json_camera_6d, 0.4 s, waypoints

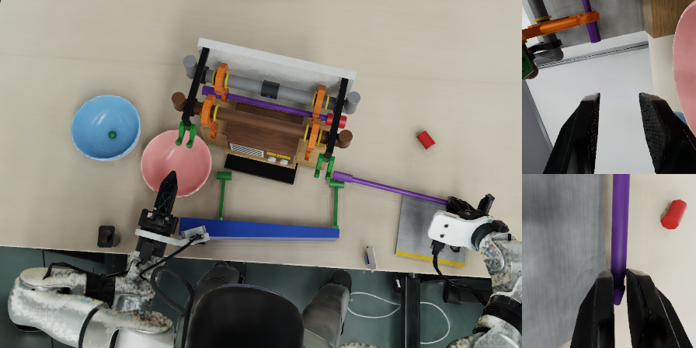R 357 56 922, -20 -46 87, 18 -88 -43, 9. L -151 9 844, 27 -94 19, -19 15 97, 29. Camera 940, 0 -26 -97
{"right": {"position": [0.357, 0.056, 0.922], "rotation": [-0.964, -0.070, -0.258, 0.180, -0.885, -0.430], "gripper": 0.009}, "left": {"position": [-0.151, 0.009, 0.844], "rotation": [0.945, 0.295, 0.139, -0.188, 0.145, 0.971], "gripper": 0.029}}

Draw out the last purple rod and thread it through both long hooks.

{"right": {"position": [0.307, 0.076, 0.863], "rotation": [-0.918, -0.133, -0.374, 0.258, -0.917, -0.304], "gripper": 0.000}, "left": {"position": [-0.151, 0.009, 0.844], "rotation": [0.946, 0.294, 0.139, -0.188, 0.145, 0.971], "gripper": 0.029}}
